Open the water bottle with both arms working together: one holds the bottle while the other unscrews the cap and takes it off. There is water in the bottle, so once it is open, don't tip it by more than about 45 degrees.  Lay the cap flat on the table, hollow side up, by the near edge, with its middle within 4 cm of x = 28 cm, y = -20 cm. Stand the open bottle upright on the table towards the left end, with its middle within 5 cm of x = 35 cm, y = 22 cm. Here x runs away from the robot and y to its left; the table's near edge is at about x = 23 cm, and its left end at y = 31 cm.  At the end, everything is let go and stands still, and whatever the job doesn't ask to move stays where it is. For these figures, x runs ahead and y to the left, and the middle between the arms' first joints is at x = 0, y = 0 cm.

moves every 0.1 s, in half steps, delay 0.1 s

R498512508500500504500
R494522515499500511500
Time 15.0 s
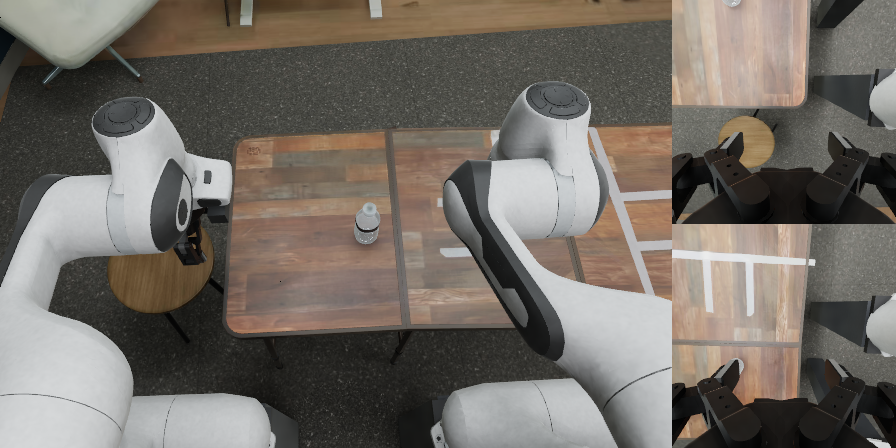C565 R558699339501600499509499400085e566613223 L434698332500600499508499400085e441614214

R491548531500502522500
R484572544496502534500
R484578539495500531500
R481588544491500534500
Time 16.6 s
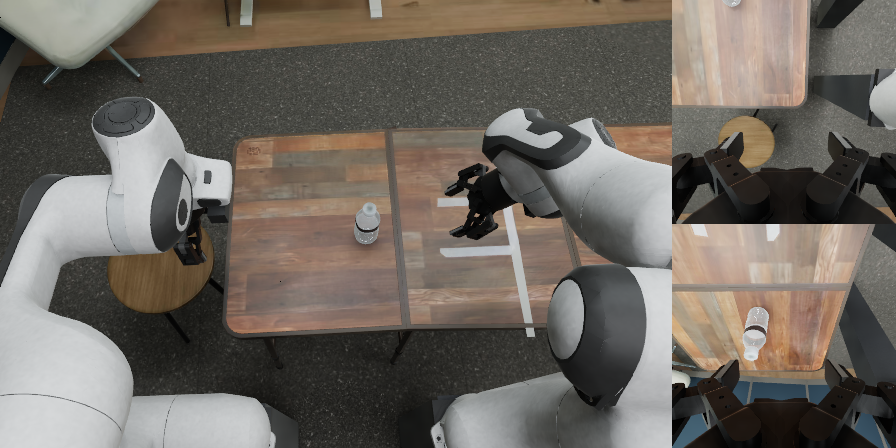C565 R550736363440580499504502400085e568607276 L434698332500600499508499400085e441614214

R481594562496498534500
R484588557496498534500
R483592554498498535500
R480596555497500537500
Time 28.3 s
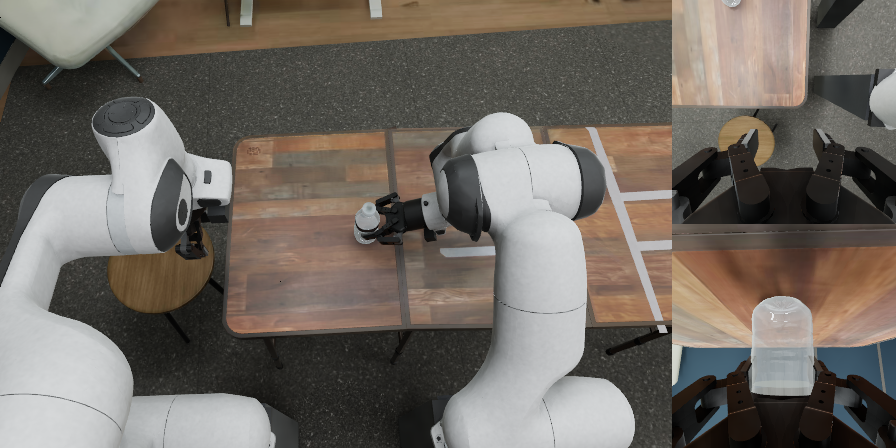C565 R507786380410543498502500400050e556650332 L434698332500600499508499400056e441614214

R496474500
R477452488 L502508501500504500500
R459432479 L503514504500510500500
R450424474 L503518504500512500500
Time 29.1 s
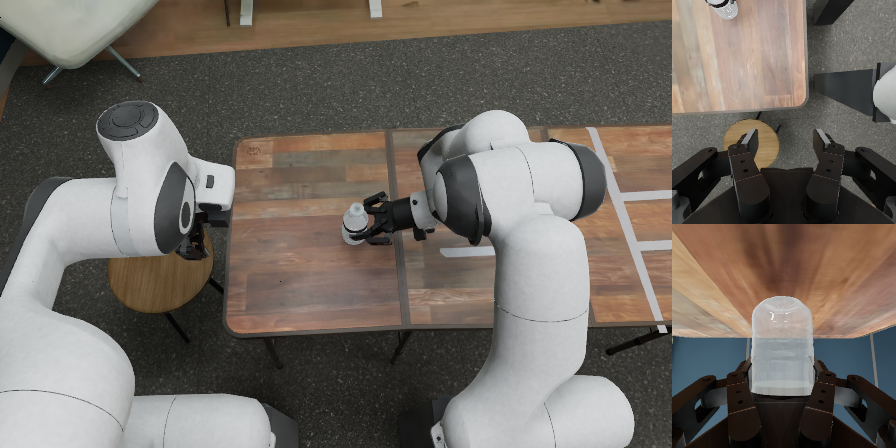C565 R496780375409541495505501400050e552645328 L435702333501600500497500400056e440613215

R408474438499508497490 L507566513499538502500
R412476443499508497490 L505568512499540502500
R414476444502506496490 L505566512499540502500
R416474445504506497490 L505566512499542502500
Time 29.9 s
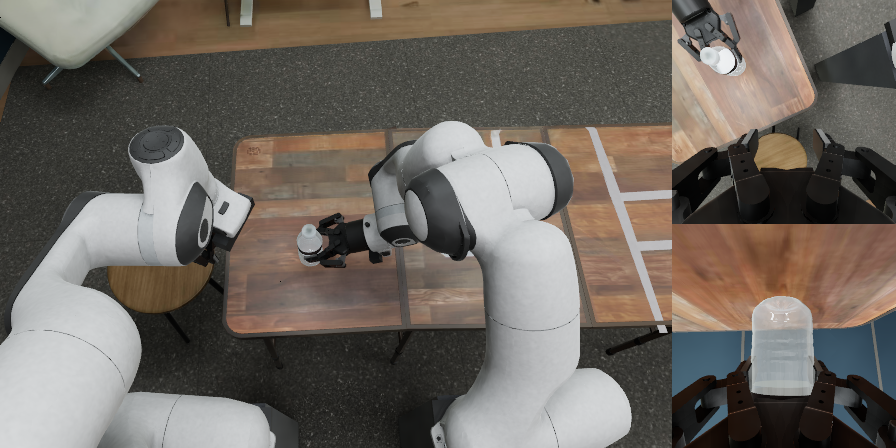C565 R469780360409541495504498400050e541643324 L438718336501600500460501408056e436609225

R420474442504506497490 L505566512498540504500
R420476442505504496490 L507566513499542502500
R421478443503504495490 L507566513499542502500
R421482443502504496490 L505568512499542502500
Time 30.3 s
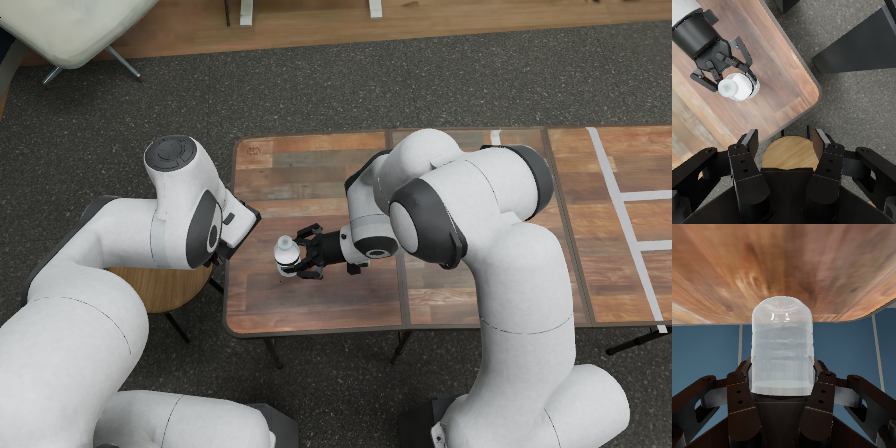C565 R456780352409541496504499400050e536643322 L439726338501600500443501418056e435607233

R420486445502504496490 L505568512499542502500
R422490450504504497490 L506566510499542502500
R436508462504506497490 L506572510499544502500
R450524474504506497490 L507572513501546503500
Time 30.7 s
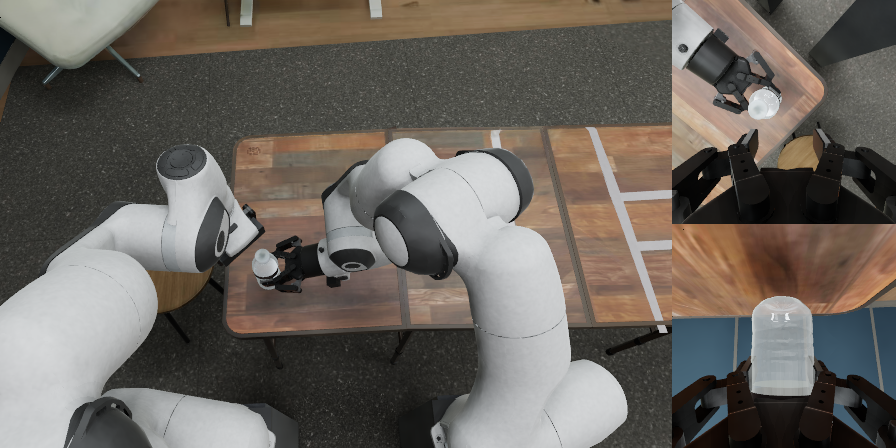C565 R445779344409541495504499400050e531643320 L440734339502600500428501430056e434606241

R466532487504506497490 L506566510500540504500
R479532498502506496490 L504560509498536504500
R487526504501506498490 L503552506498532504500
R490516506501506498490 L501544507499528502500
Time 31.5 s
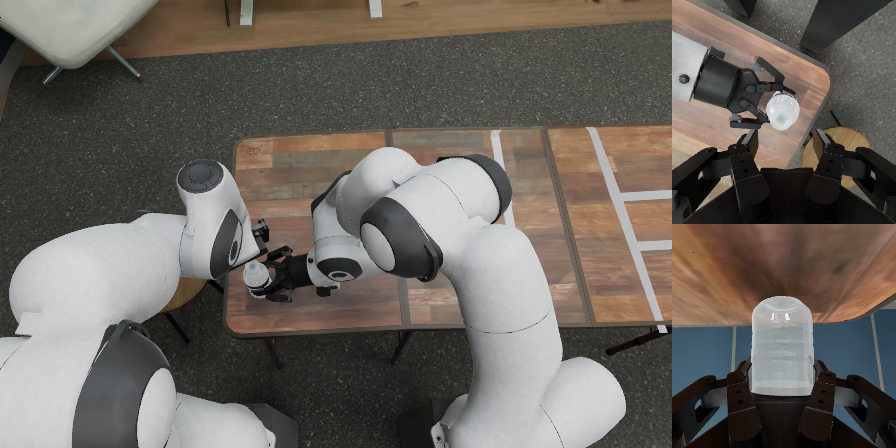C565 R441785341409542496504499400050e527648321 L442746341500600500412500452056e436605255

R492506503 L501526507500516500500
R492510503 L500526509500518500500
R492508503 L500522509500514500500
R491506504 L501518507500508500500
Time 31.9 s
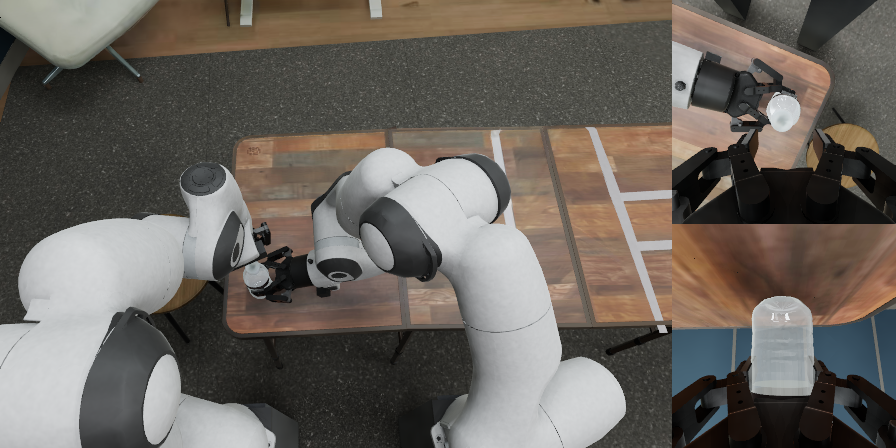C565 R441786341409542496504499400050e527649321 L442748341500600500409500458056e436605258

R492506503 L501514507
R492506503 L501510507
R493506501 L501508507
R493506501 L501508507
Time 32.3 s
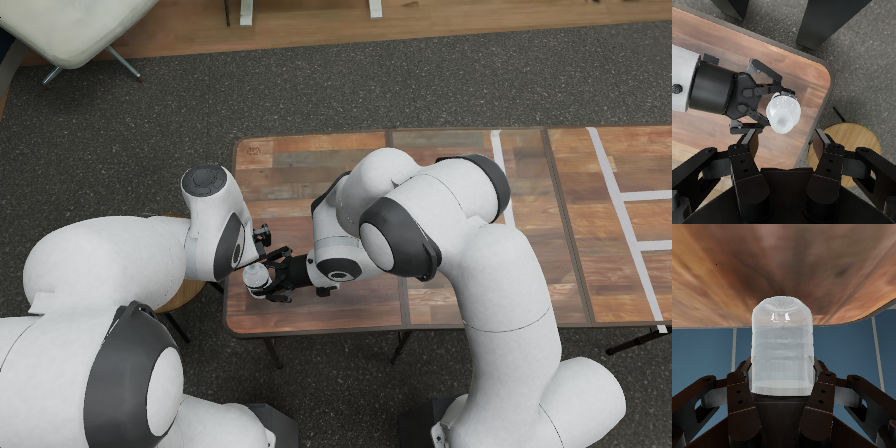C565 R441786342409542496504499400050e527649321 L442749341500600500409500459056e436605259

R494506499 L502508505
R496506498 L501508503
R496506498 L501506503
R499506497
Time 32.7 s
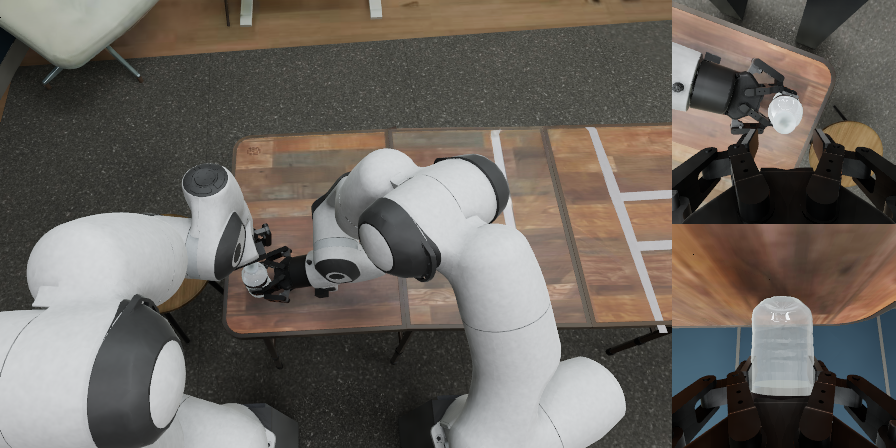C565 R440786342409541499502500400050e527649321 L442750342500600500408500460056e436605260

R499504497
R499504497
R501504498 L503496499
R501504498 L502496496
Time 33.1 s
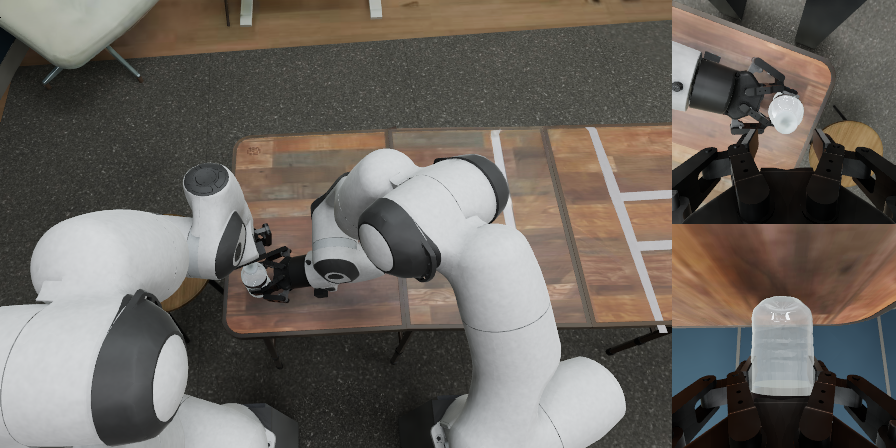C565 R440786342409542499502500400050e526649321 L442750342500600500408500460056e437605261

R501504498 L502496496
R501504498 L502498496
R501504498 L502496496
R501504498 L502498496
R502504496 L502498496
R502504496 L502498496
R502504496 L501498498
R502504496 L501498498
R502504496 L501498498
R502504496 L501498498
R502504496 L501498498
R502504496 L499510497
R502504496 L500524496
R502504496 L497540496
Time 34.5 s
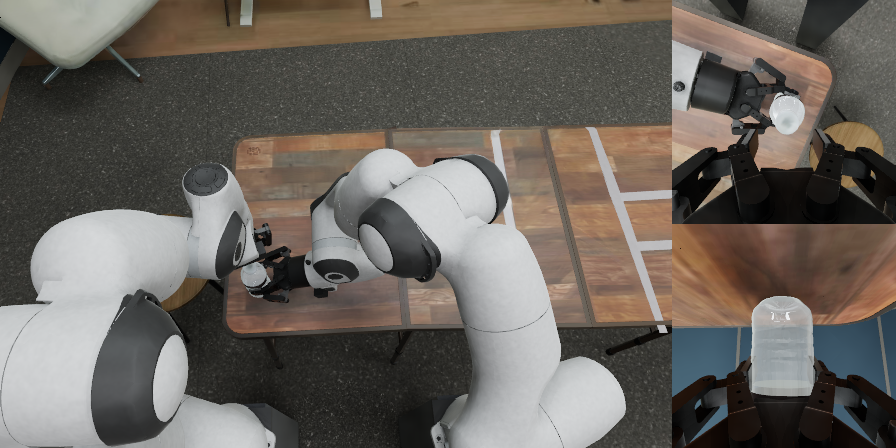C565 R440786342409542499502500400050e526649321 L442750342501600500408500460056e437606262

R504504497 L497554496
R504504497 L496560498
R504504497 L495560502
R504504497 L494554503
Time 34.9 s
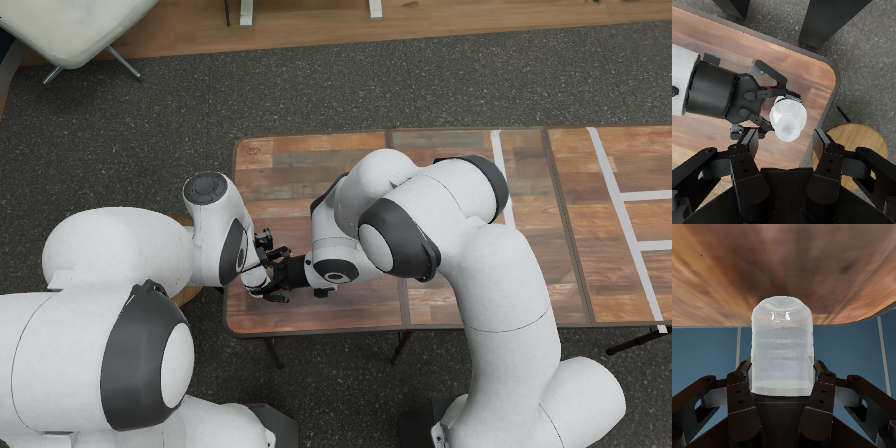C565 R440786342409542499502500400050e526649321 L443755341502600501409502460056e438606265

R504504497 L493544505
R504504497 L495538506
R504504497 L495534509
R504504497 L497534510
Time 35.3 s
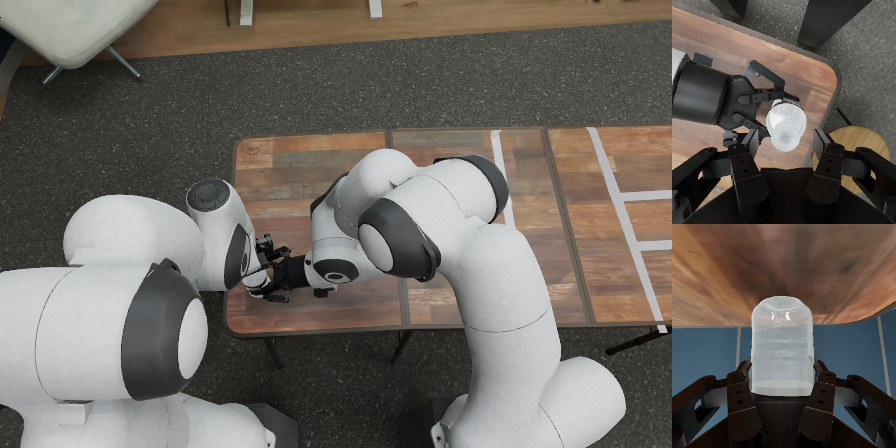C565 R440786342409542499502500400050e526649321 L442759340501600500409501459056e439607271

R504504497 L497534510
R504504497 L497532510
R502504496 L499528511
R504504497 L499522511
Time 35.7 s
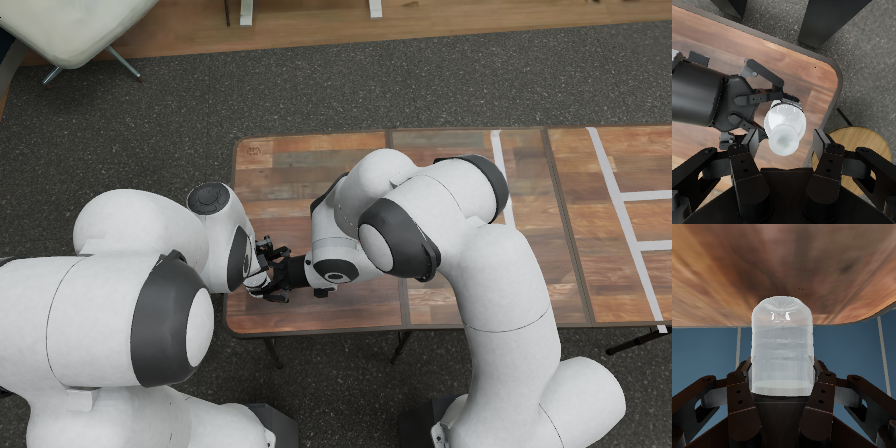C565 R440786342409542499502500400050e526649321 L442762340501600500409501459056e440608273

R502504496 L501518512
R502504496 L501516512
R502504496 L501516512
R502504496 L501516512
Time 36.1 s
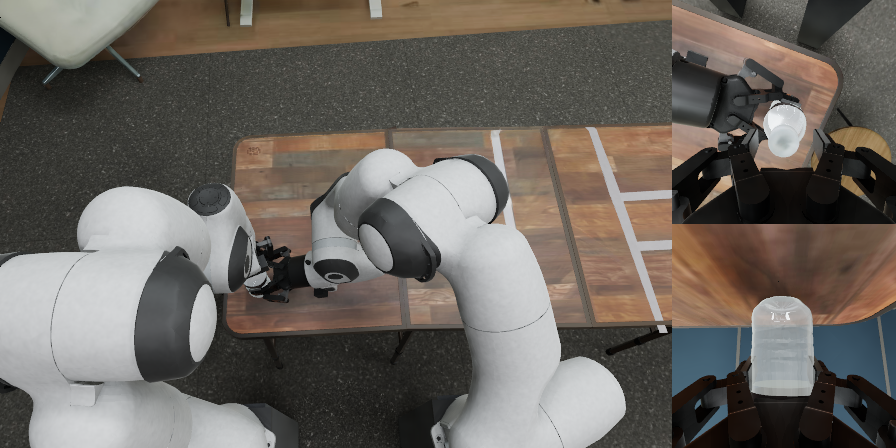C565 R440786342409542499502500400050e526649321 L442762341501600500409501460056e441608275

R502504496 L498514508
R502504496 L498510504
R502504496
R502504496
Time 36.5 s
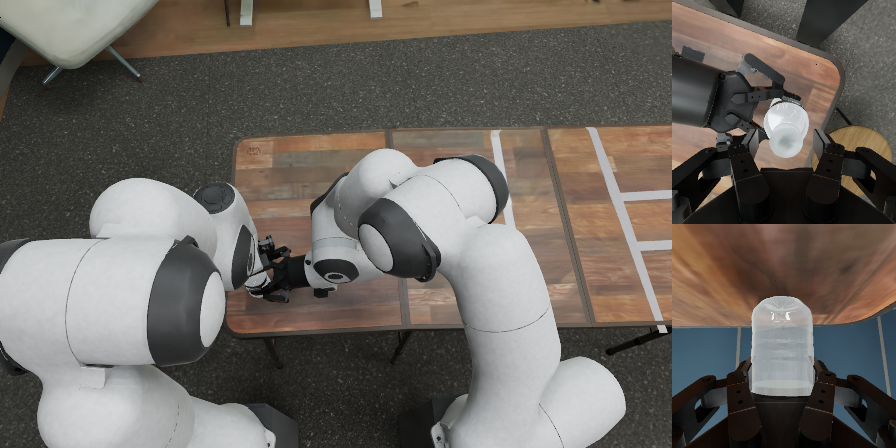C565 R440786342409542499502500400050e526649321 L442765342500600499408500460056e442609278

R502504496 L501494498
R502504496 L501492498
R502504496 L501492498
R502504496 L501492498
R504504497 L501492498
R502504496 L501492498
R502504496 L501492498
R502504496 L501494498
R502504496 L500494496
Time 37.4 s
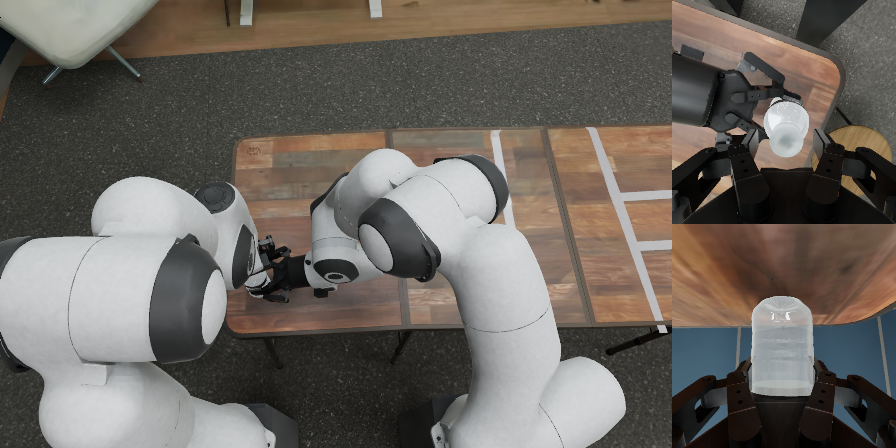C565 R440786342409542499502500400050e526649321 L442764342500600500408500460056e442609278

R502504496 L500498496
R502504496 L499500493
R504504497 L499500493
R502504496 L499500493
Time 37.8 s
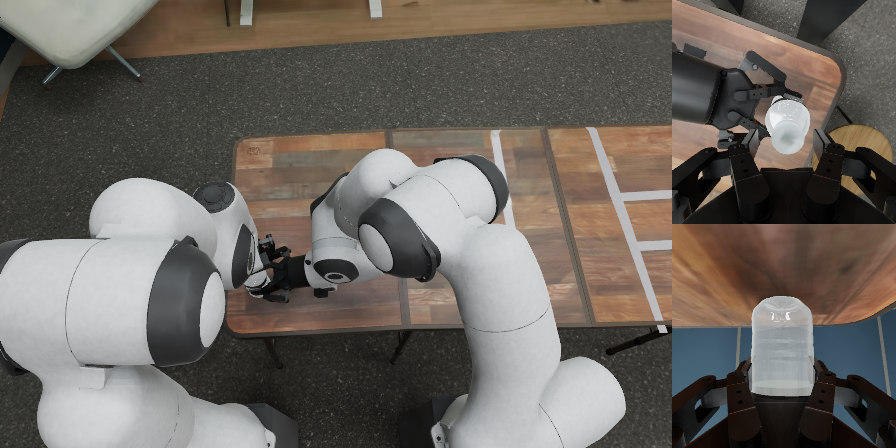C565 R440786342409542499502500400050e526649321 L442764342500600500408500460056e442609277

R502504496 L498500495
R502504496
R502504496
R502504496
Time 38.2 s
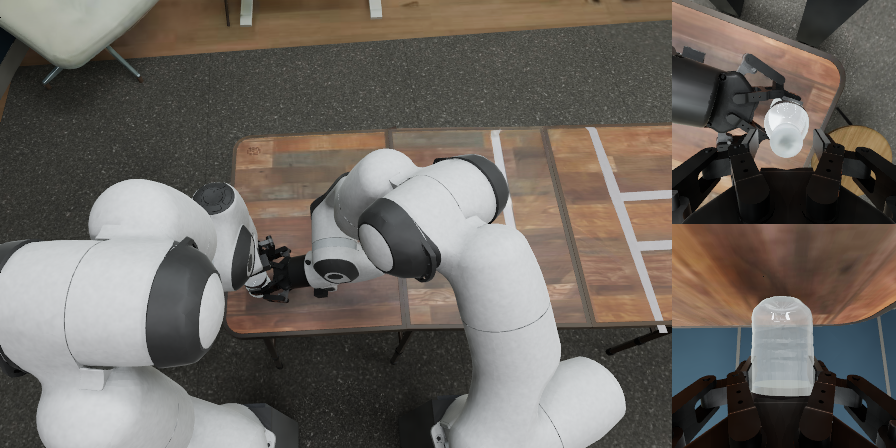C565 R440786342409542499502500400050e526649321 L442764342500600500408500460056e442609277

R502504496
R502504496 L499500502499500502460
R502504496 L499500502499500502460
R502504496 L499500502499500502460
R502504496 L499500502500500500460
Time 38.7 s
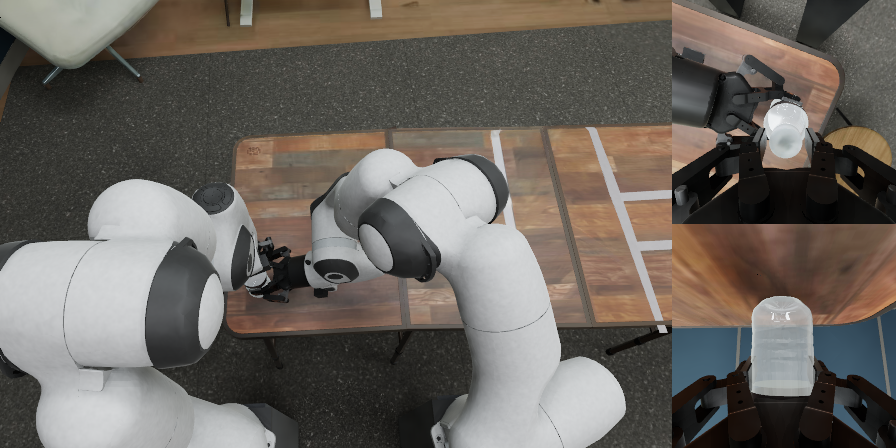C565 R440786342409542499502500400050e526649321 L442764341500600500408500460029e441609277

R503504499 L499500502500500500471
R504504497 L499500502500500500471
R503504499 L499500502500500500471
R504504497
R504504497
R504504497
R504504497
R504504497
R503504499
R504504497
R504504497
R504504497 L499500502500472500490
R504504497 L501500503500444500490
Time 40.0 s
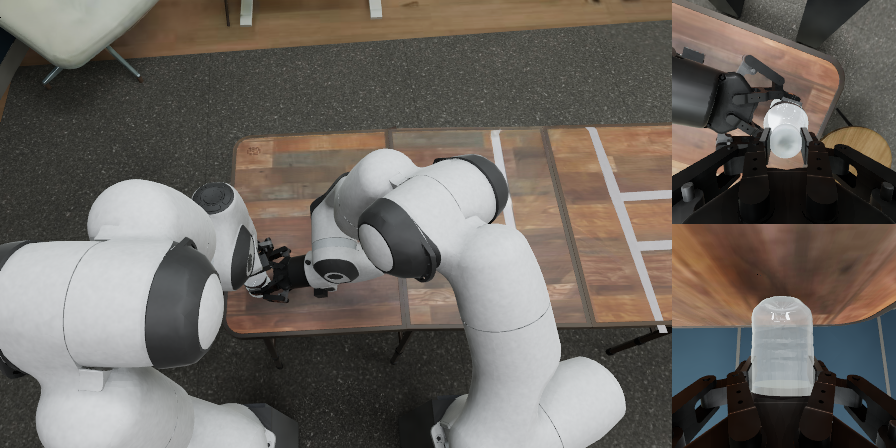C565 R440786342409542499502500400050e526649321 L442764341500600500409500458029e441609277

R504504497 L501500503500406500490
R504504497 L501500503500380500490
R504504497 L501500503500364500490
R504504497 L501500503500358500490
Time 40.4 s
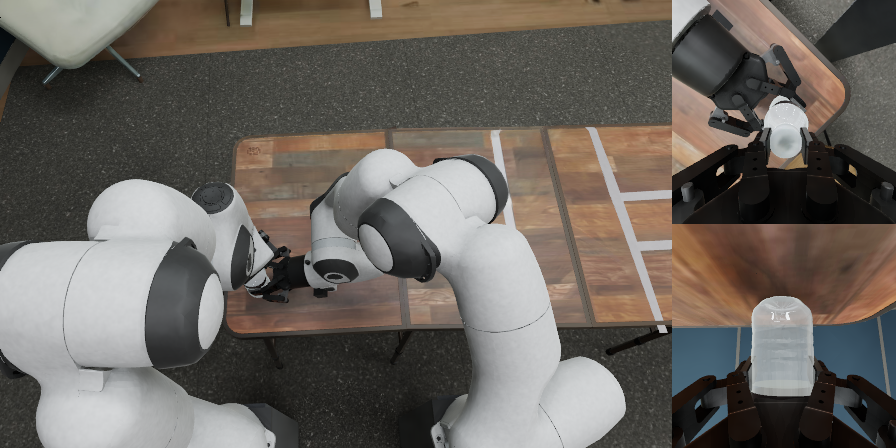C565 R440786342409542499502500400050e526649321 L442764341500600500445500417029e442609277

R505504498 L501500503500356500490
R505504498 L502502501500354500490
R505504498 L502502501500354500490
R505504498 L502502501500354500490
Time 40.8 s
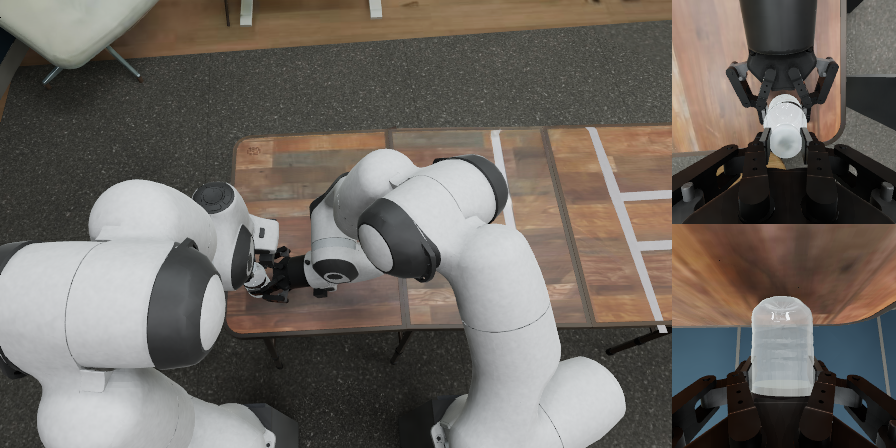C565 R440786342409542499502500400050e526649321 L442764341500600500517500402029e442609276

R505504498 L500502500500354500490
R505502498 L500506500500354500490
R505502498 L501510498500354500490
R505504498 L504512497499354502490
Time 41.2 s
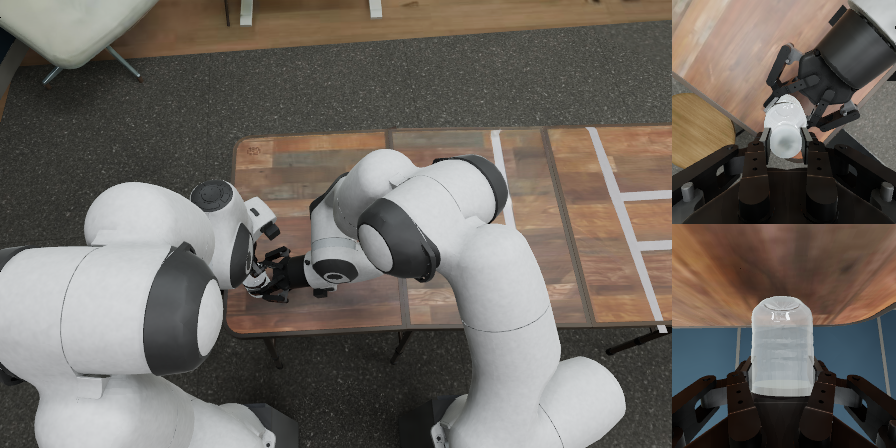C565 R440786342409542499502500400050e526649321 L441763342500600500580500441029e442609275

R505504498 L502512496500368500490
R505504498 L504512497500382500490
R505504498 L504504497500422500490
R505504498 L504494497499456502490
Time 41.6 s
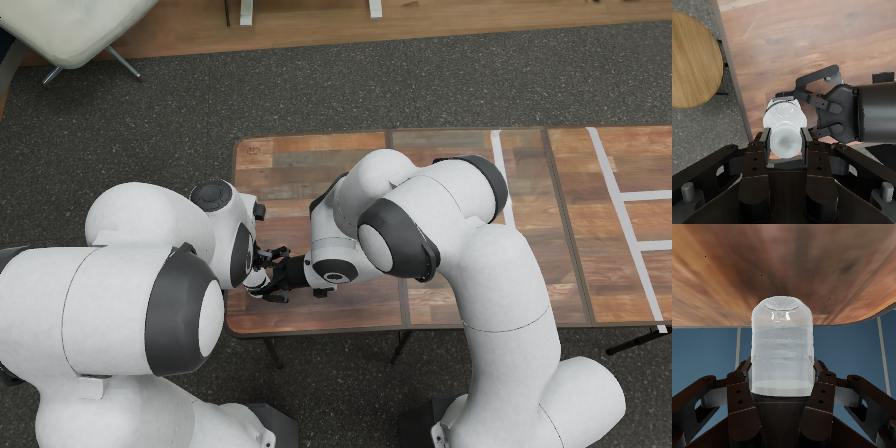C565 R440786342409542499502500400050e526649321 L441762342500600500600500498029e442608275

R505504498 L504480497499480502490
R505504498 L504466497499492502490
R505504498 L505468498
R505504498 L505476498
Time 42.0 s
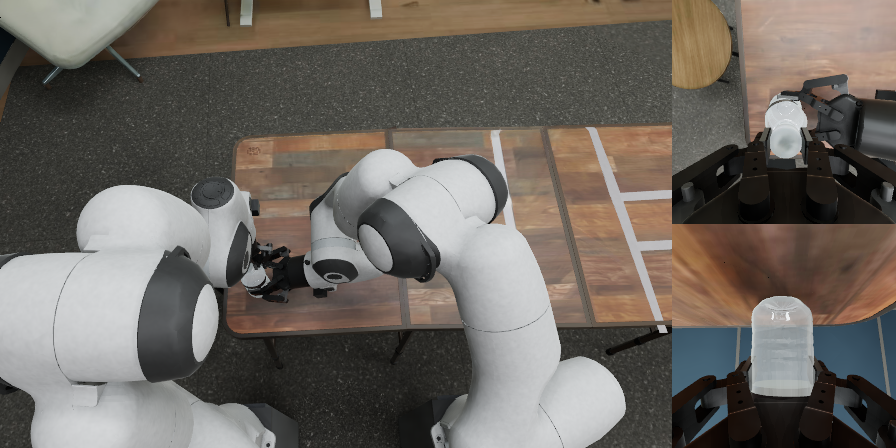C565 R440786342409542499502500400050e526649321 L441760342499600499600501506029e440608273

R505504498 L506488497
R505504498 L505498494
R505504498 L506502492
R505504498 L505504491
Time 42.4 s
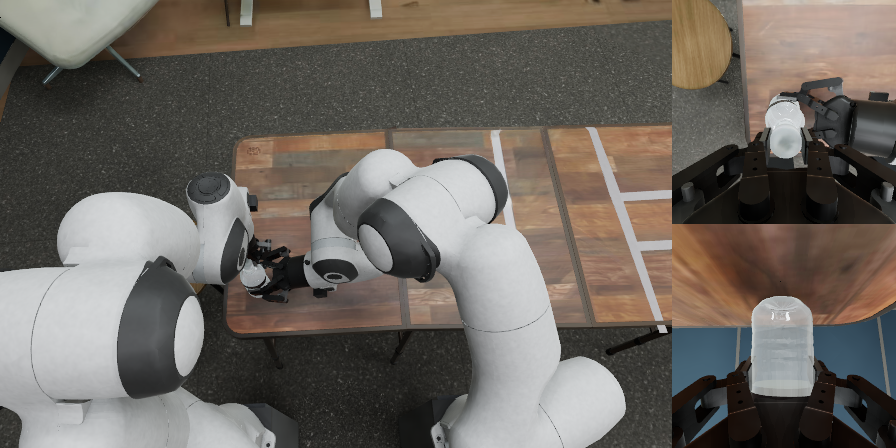C565 R439786342409542499502500400050e526649321 L441758342500600500600500506029e438607270

R505504498 L506504492
R505504498 L505502494
R505504498 L504502497
R505504498
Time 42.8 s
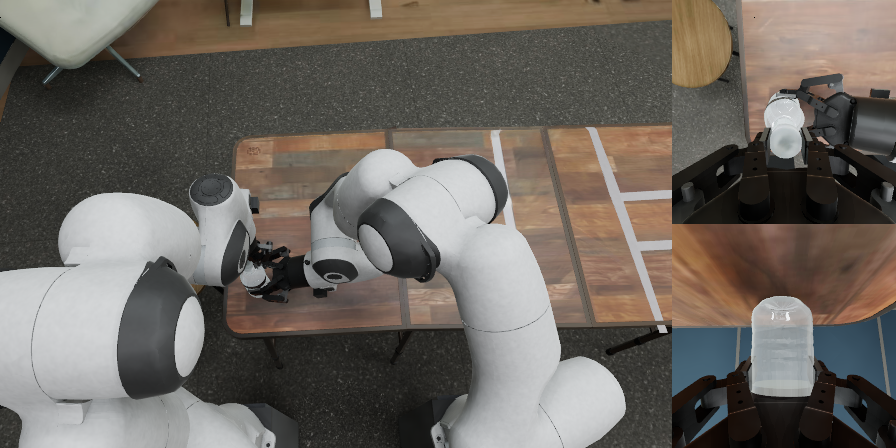C565 R439786342409542499502500400050e526649321 L442758341499600499600501506029e438607270

R505504498
R505504498
R505504498
R505504498
R505504498
R505504498499500497535 L500484500
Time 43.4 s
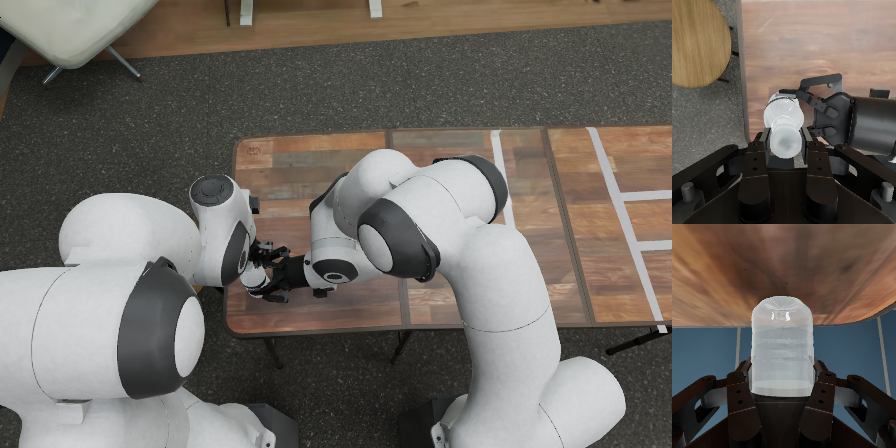C565 R439786342409542499502500400050e526649321 L442758341500600500600501506029e438607270

R505504498499500497535 L500470500502500496490
R505504498499500497535 L503460499500500482490
R505504498500500500528 L502454496501500467490
R510488503501500503516 L505450494500500453490
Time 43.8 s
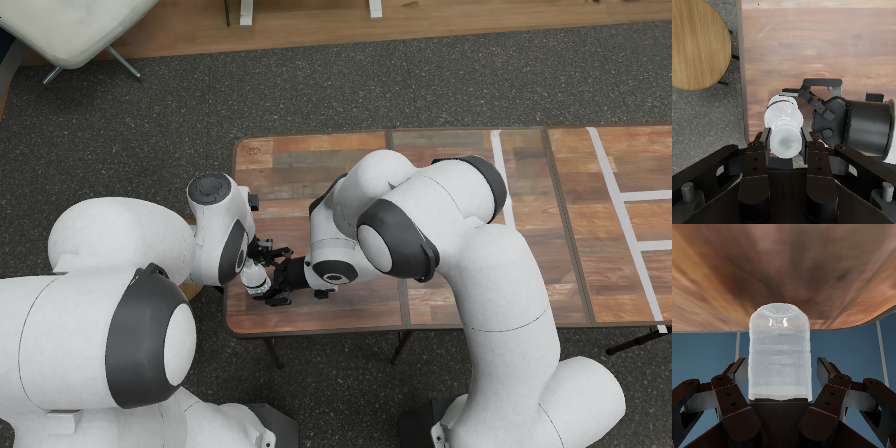C565 R440788341410544498502499400082e526650321 L442755343504600501600496507029e435606266

R518476509 L511448492502502445490
R543460513 L520448492502502440490
R568446513 L528446499503504438490
R592432510502498510500 L532446508504504441490
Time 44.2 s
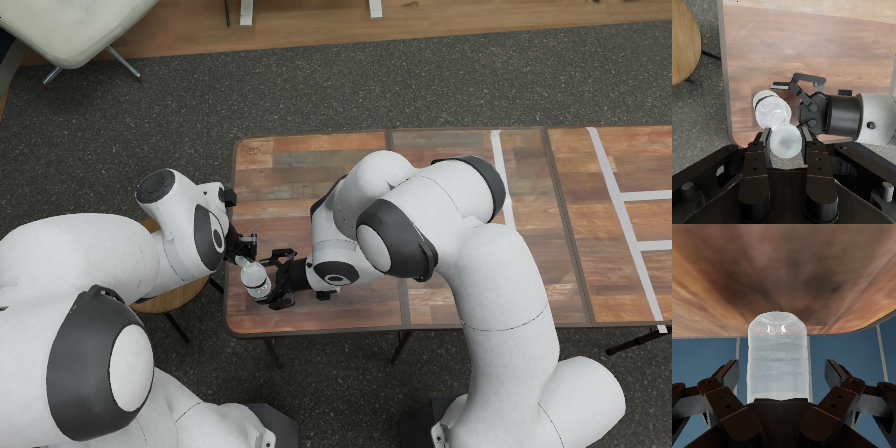C565 R443789342411545499501499400085e527649322 L441749340530595501595470508029e428606259

R606418504500498513500 L534448518506502445490
R593418499500498513500 L529456522507502456490
R593414499501498521500 L532462526506502458490
R590410495500494530500 L536464526505502455490
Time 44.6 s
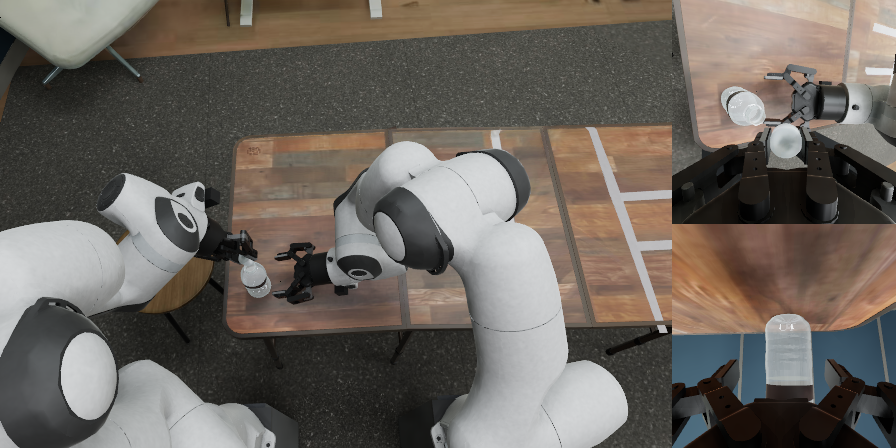C565 R455784345409541499500499400085e534646323 L445743340551586502586449507029e422607256

R576420492500494530500 L531468527507502461490
R581420500499496531500 L529476531507502461490
R584418503499496533500 L527484534507500461490
R570422500500496530500 L521492533505502469490
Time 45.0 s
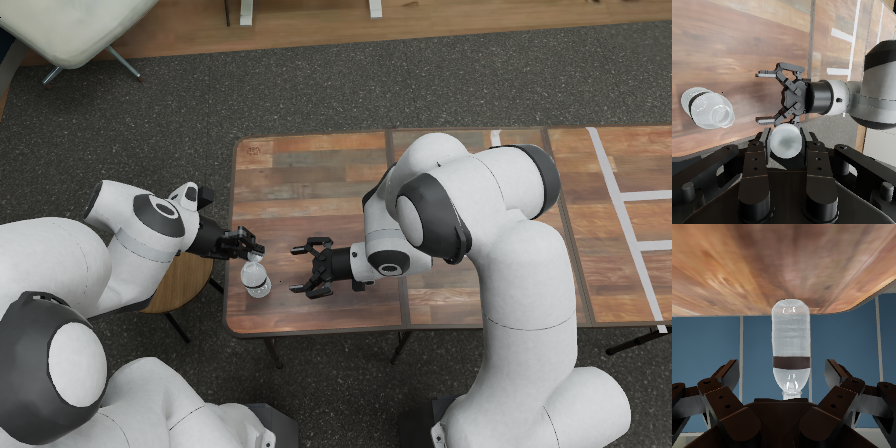C565 R465777346404527498502499400085e542644325 L451738340570571504571430506029e422607259

R571414503499496531500 L519502537505502469490
R568406499500496534500 L522508541506502467490
R556412496498496530500 L515512540507502474490
R551402493499496533500 L513520540506504476490
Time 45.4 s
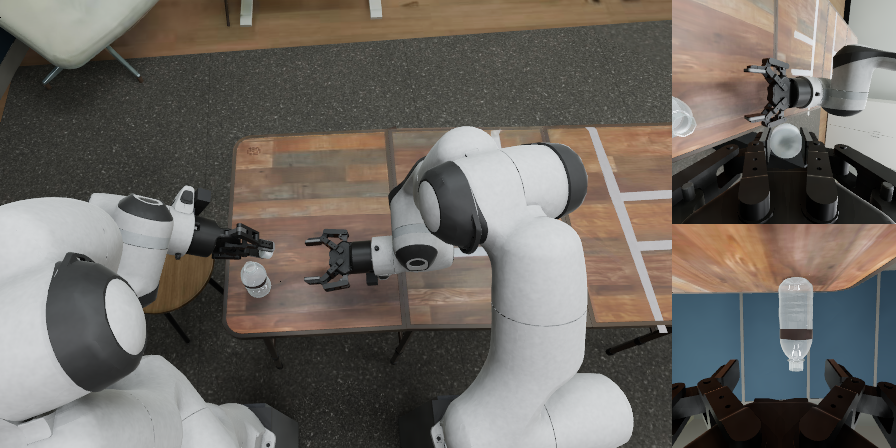C565 R473769350401513498502500400085e549644327 L456736341584554505554416506029e430608269

R544390489498496535500 L515520540508502472490
R534398486498494530500 L514516539509502473490
R529390484498494530500 L515518537509500471490
R521380482497494532500 L521516538510500464490
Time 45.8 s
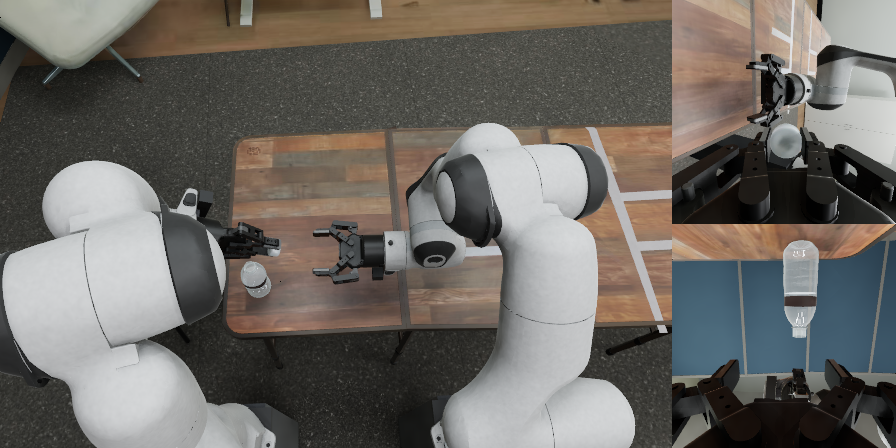C565 R477760351400499498502500400085e555644328 L460736342591542504541409506029e442612284

R517388480497494528500 L518512539509498469490
R514380478496494529500 L523514539510498463490
R513378475496494529500 L525516538510498460490
R513394475494494524500 L522516536510498467490
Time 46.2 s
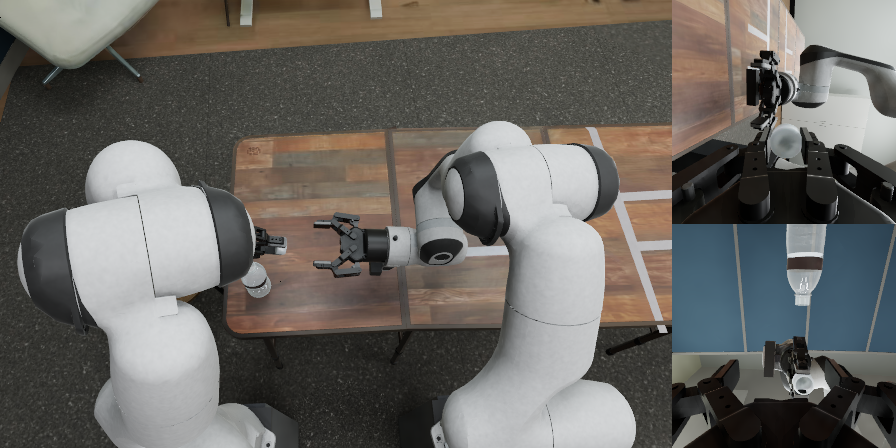C565 R477748352401484497503502400085e557643327 L464735343597523504523403505029e446619296

R514408473494494520500 L524520535510496463490
R516418474493492517500 L529516535511496456490
R516432474494492512500 L538512536511496458490
R516444474494494508500 L537518533511496465490
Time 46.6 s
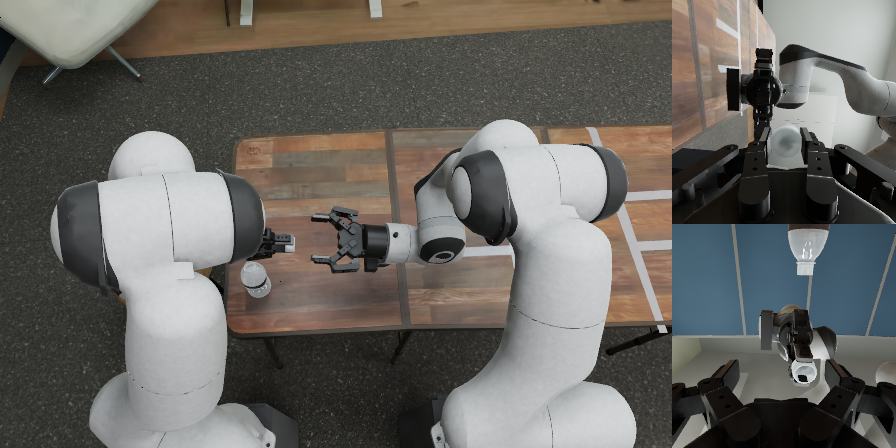C565 R477741352403477497503502400085e558641327 L469734344600504504504400504029e447626305

R517452475495494506500 L535520532509494473490
R517456475495494504500 L529516531511494479490
R517456475495494504500 L525512531510494485490
R517456475495494504500 L519510533510492489490
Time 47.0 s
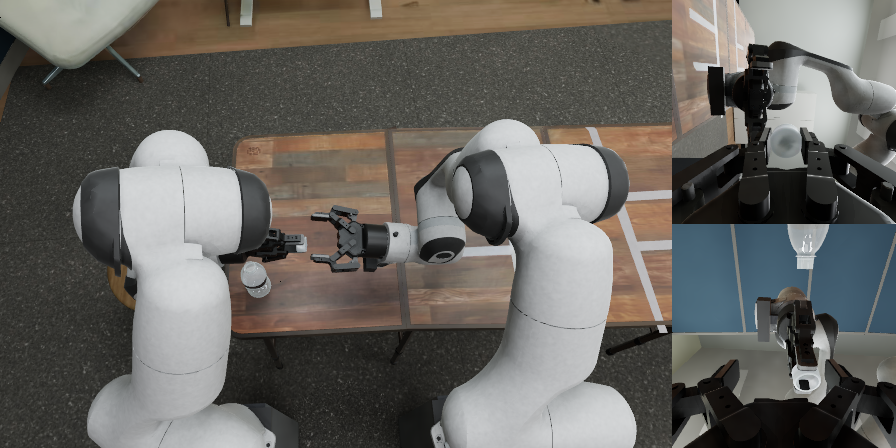C565 R477740351403475496504501400085e559641326 L474735344600495503494400504029e447631311

R515460481496496503500 L516508533508492493490
R511470488 L517508532510492494490
R505482494 L520508531509492496490
R501492498 L518508530509492496490
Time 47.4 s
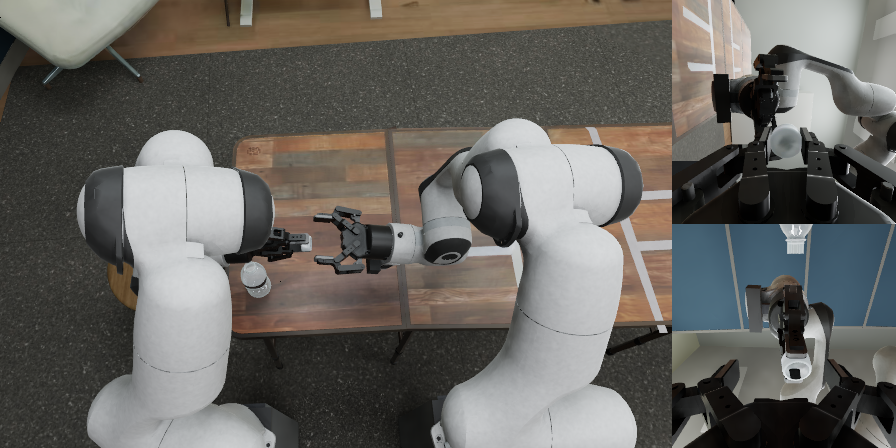C565 R479735349404474495505500400085e561638324 L476735345600493503493400504029e448632311

L515508528509492496490
R495508502 L511510526508492497490
R496512503 L509510525508492497490
R496512503 L508510527508492497490
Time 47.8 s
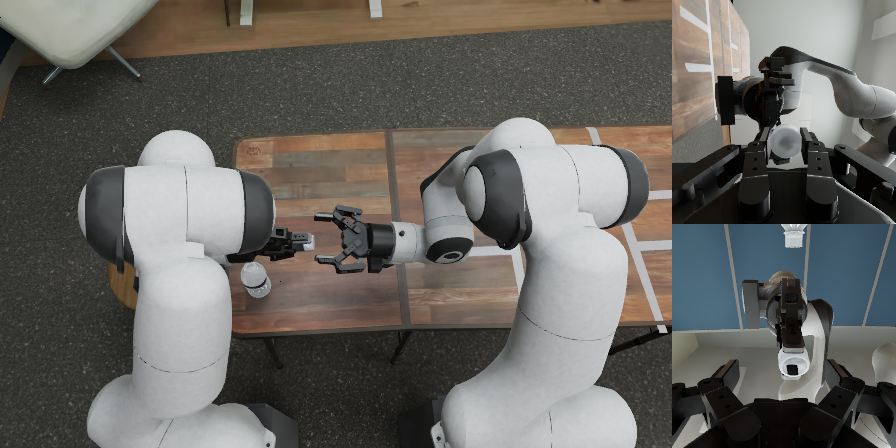C565 R479734348404474495505500400085e561636323 L477735345600493503493400504029e448632311

R496512503 L508510527508492497490
R496512503 L508510520508494497490
R496512503 L504512513
R496510503 L498512508
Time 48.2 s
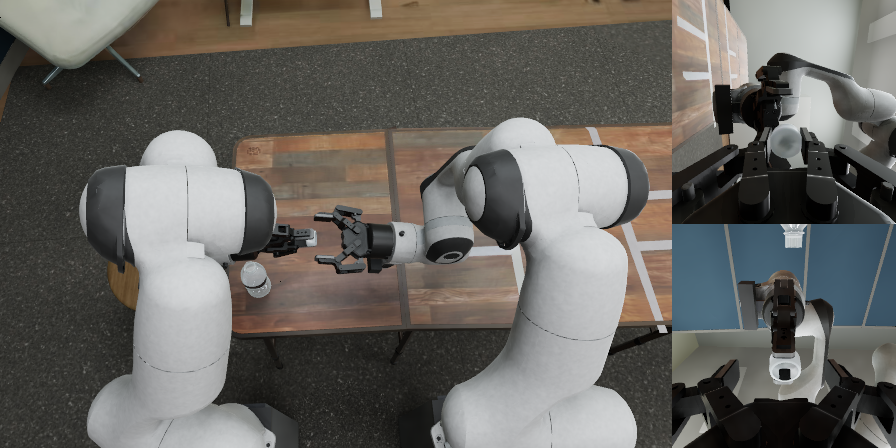C565 R479734348403474495505500400085e561636323 L479735348599491506491400500029e448633312

R496508503 L495510504
R497506505 L495504502
R497502505 L496500503
R497502505 L497494501
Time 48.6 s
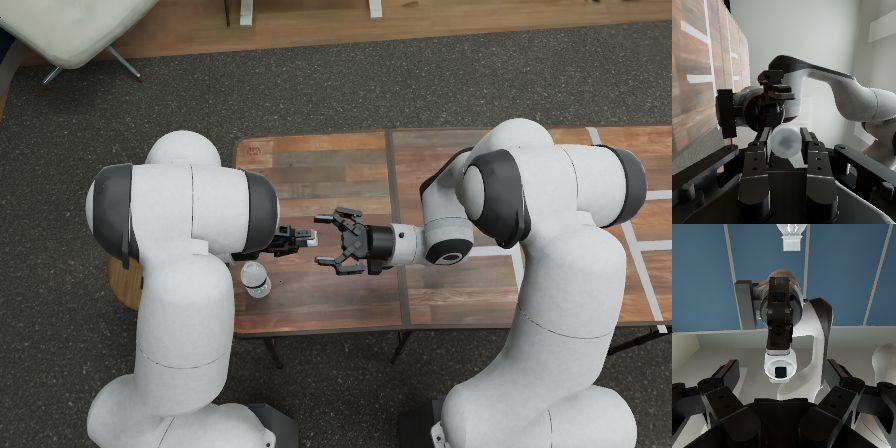C565 R479735348403474495505499400085e561637324 L478737348600492506492400499029e449634313

L497492501
L498494499
L501496498
hold
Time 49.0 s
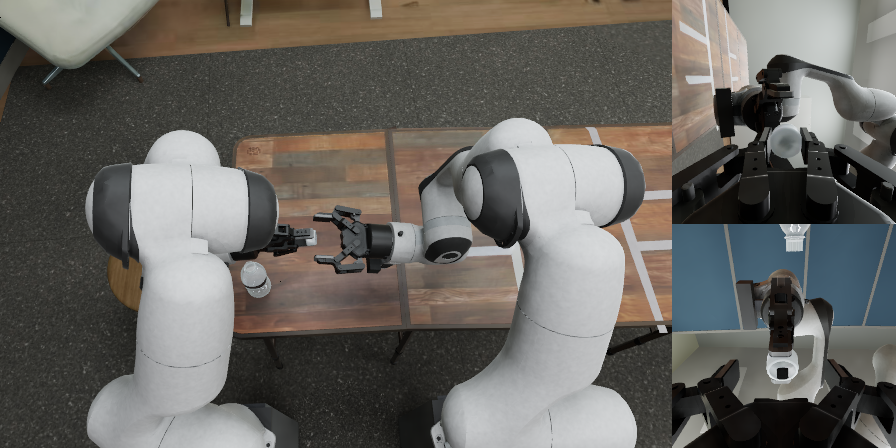C565 R479735349404474495506500400085e561637324 L478736349599491507491400499029e449634313

hold
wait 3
R503500499500500500460
R503500499500500500460
R503498499500500500460
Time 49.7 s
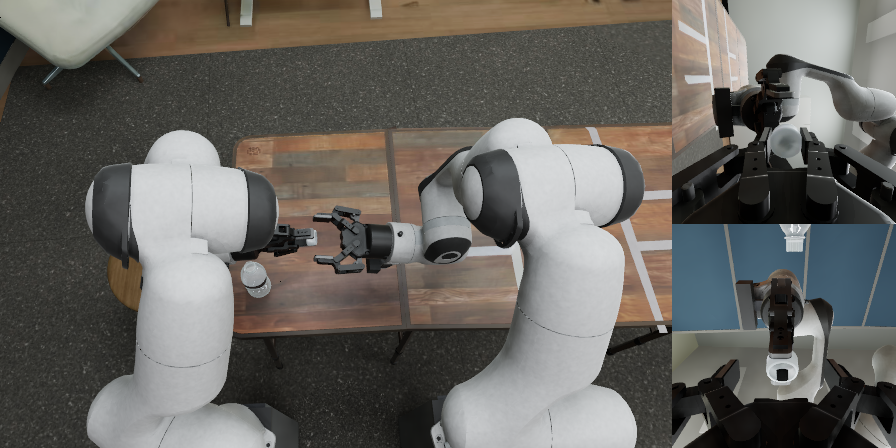C565 R479735349404474495506500400069e561637324 L478736349599491507491400499029e449634313

R503498499500500500460
R503498499500500500460
R503498499500500500460
R503498499500500500465
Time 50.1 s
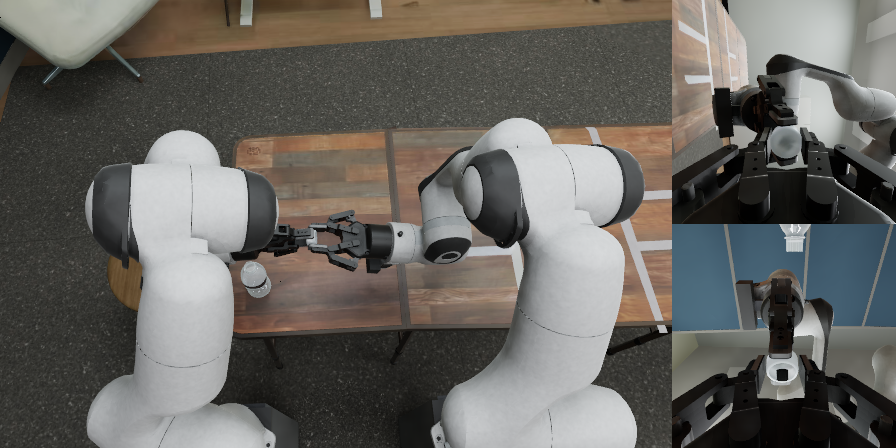C565 R479735349404474495506500400029e561637324 L478736349599491507491400499029e449634313

R500498500500500500471
R500498500500500500471
R500498500500500500471
R500498500
R500498500
R500498500
R500498500
R500498500
R500498500
R500498500
R500498500
R500498500 L501498498500502500531
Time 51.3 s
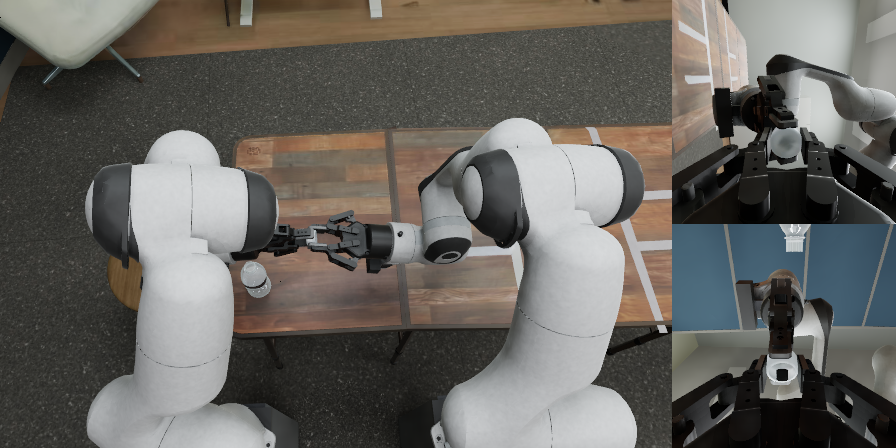C565 R479735349404474495506500400029e561637324 L478736349599491507491400499029e449634313

R500498500 L501498498500502500531
R500498500 L501498498500502500531
R502498501 L499498497500502500524
R500498500 L499498497500502500511
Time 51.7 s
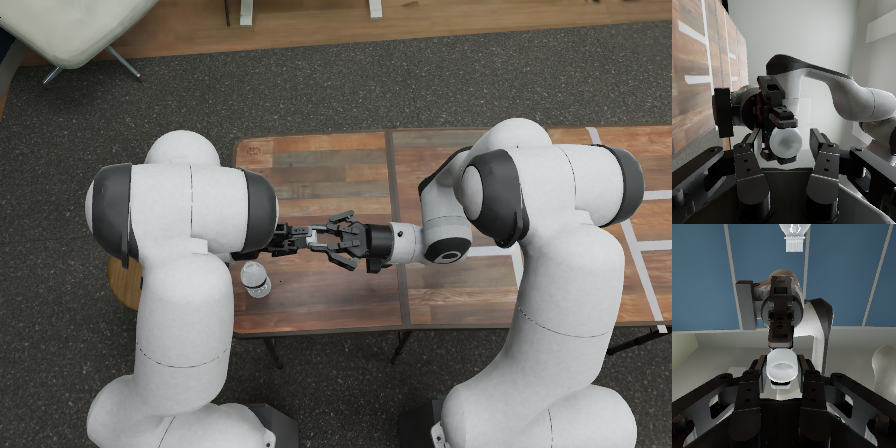C565 R479735349404474495506500400029e561637324 L478736349599491507491400499060e449634313

hold
hold
hold
hold
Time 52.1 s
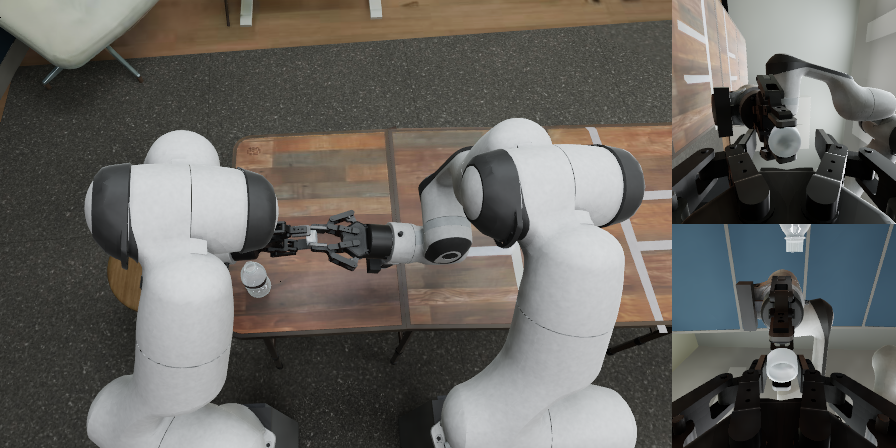C565 R479735349404474495505500400029e561637324 L478736348599491506491400499060e448634313

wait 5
R518498500 L490498502
R535496502 L483496502
R564498502500500487490 L462488500
R588500501500500473490 L443480502
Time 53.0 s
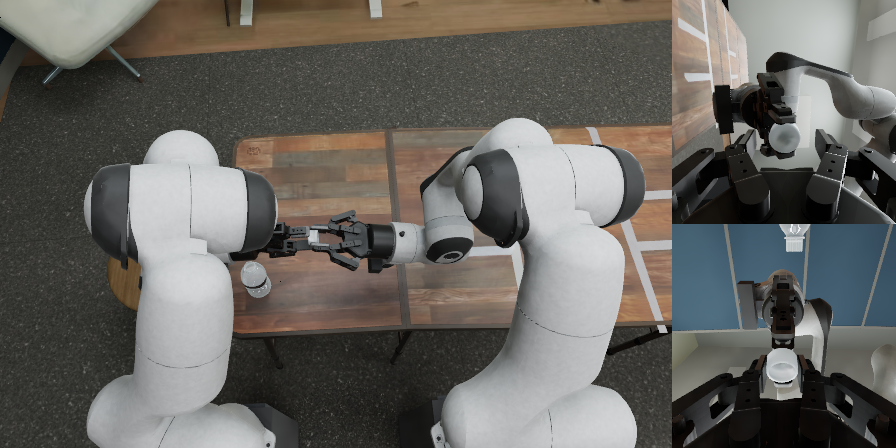C565 R481736349403475494506501400029e561636323 L477736347599492505492400500060e448634313

R574498500500500475490 L449482503
R579500496498502465490 L445480505
R581508488500502457490 L445480505
R565512484497500462490 L457484505
